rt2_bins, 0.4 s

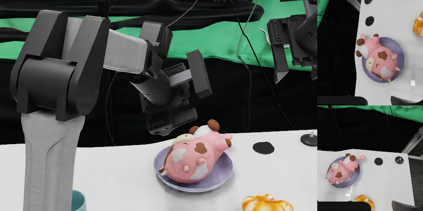R 331 -252 329, 72 -1 -69, 0 -100 2, 74. L 425 -1 212, 45 -50 -74, -86 -1 -52, 74. Camera -467 173 745, 86 -16 -49, -19 -98 0

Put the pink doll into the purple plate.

0 128 128 128 128 128 128 0 128 128 128 128 128 128 0
